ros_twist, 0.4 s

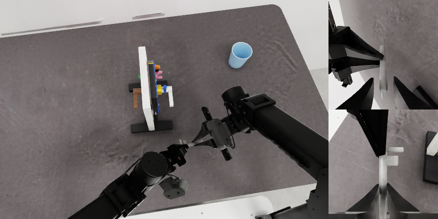R 272 -121 82, -16 75 -65, 97 23 2, 9. L 255 -69 108, 45 -71 -55, -12 56 -82, 26. Camera 149 -6 747, 35 -4 -94, -14 -99 -1

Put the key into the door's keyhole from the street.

right_twist: {linear: {x: 0.000, y: 0.000, z: 0.000}, angular: {x: 0.00, y: 0.00, z: 0.00}}
right_gripper: {position: 0.000}
left_twist: {linear: {x: 0.001, y: 0.000, z: -0.003}, angular: {x: 0.00, y: 0.00, z: 0.00}}
left_gripper: {position: 0.025}
